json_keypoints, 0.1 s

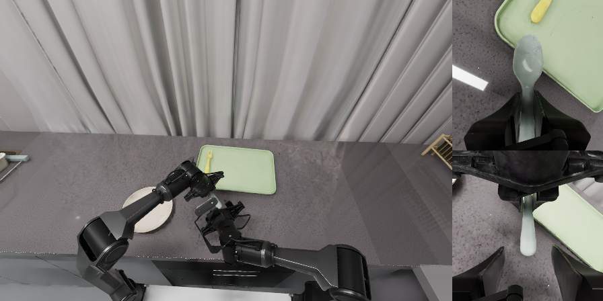R 249 11 106, 78 21 -59, 50 -78 38, 57. L 324 54 98, 34 -17 -92, 51 -79 34, 14. Camera -103 -18 787, 68 2 -73, 5 -100 2
{"right": {"points": [155.5, -14.3, 177.3, 230.0, 40.6, 91.9, 268.1, -19.2, 121.1]}, "left": {"points": [282.5, 74.7, 208.8, 332.4, 40.4, 103.9, 315.1, 67.5, 92.3]}}

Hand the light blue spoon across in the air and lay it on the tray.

{"right": {"points": [167.0, -10.4, 171.7, 242.1, 42.4, 85.7, 279.1, -16.8, 115.0]}, "left": {"points": [282.7, 74.6, 209.1, 329.0, 46.0, 101.7, 318.8, 61.9, 94.9]}}
